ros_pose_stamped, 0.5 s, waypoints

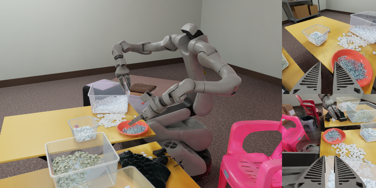R 423 -94 183, 1 73 -69, 100 -6 -4, 29. L 517 310 125, 52 -56 -65, -73 -68 0, 38. Camera 974 1683 822, -33 -88 -34, -94 35 0
right_pose: {position: {x: 0.4234, y: -0.0943, z: 0.1829}, orientation: {x: -0.674, y: -0.624, z: -0.274, w: 0.285}}
right_gripper: {position: 0.0290}
left_pose: {position: {x: 0.5170, y: 0.3102, z: 0.1250}, orientation: {x: 0.833, y: -0.361, z: 0.384, w: 0.168}}
left_gripper: {position: 0.0384}

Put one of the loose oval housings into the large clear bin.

right_pose: {position: {x: 0.4149, y: -0.0346, z: 0.1937}, orientation: {x: -0.595, y: -0.751, z: -0.176, w: 0.224}}
right_gripper: {position: 0.0296}
left_pose: {position: {x: 0.5171, y: 0.3097, z: 0.1248}, orientation: {x: 0.833, y: -0.362, z: 0.384, w: 0.168}}
left_gripper: {position: 0.0400}
